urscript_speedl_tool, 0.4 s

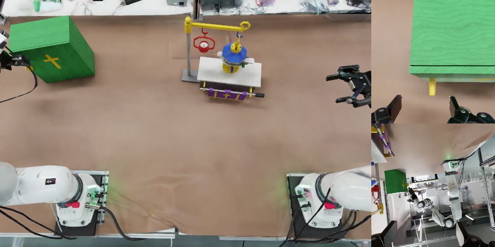R 471 679 345, -97 21 -10, 7 -14 -99, 85. L -753 832 550, -11 94 32, 98 5 19, 72. Camera 1051, -2 95 32, 100 2 0

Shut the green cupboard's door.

speedl(in_tool([0.000, 0.000, 0.000, 0.00, 0.00, 0.00]), a=5) # right
rq_move(0) # right
speedl(in_tool([-0.024, -0.001, -0.022, -0.01, 0.00, 0.01]), a=5) # left
rq_move(1) # left
